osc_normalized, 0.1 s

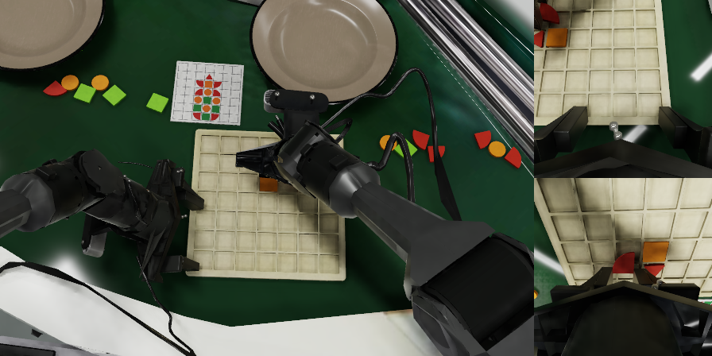R 352 -40 24, 33 2 -94, -8 100 -1, 24. L 229 89 21, 7 -51 -86, -100 -10 -2, 76. Camera -7 -1 865, 37 0 -93, 12 -99 5

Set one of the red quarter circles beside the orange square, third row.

[0.001, 0.032, 0.005, 0.004, 0.000, 0.018, 0.72, 0.000, 0.000, 0.000, 0.000, 0.000, 0.000, -0.82]
